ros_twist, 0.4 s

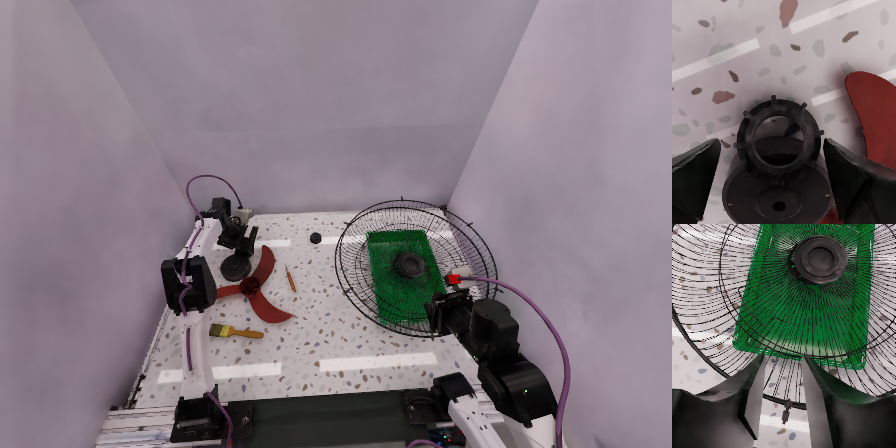R 186 -273 257, 88 14 -45, 16 -99 0, 33. L 548 321 46, 38 -15 -91, -34 -94 2, 86. Camera -75 -11 879, 66 -4 -75, -6 -100 0

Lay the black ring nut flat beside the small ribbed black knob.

right_twist: {linear: {x: 0.001, y: -0.001, z: -0.001}, angular: {x: 0.00, y: 0.01, z: 0.00}}
right_gripper: {position: 0.034}
left_twist: {linear: {x: 0.011, y: -0.005, z: -0.025}, angular: {x: 0.00, y: 0.00, z: 0.00}}
left_gripper: {position: 0.087}
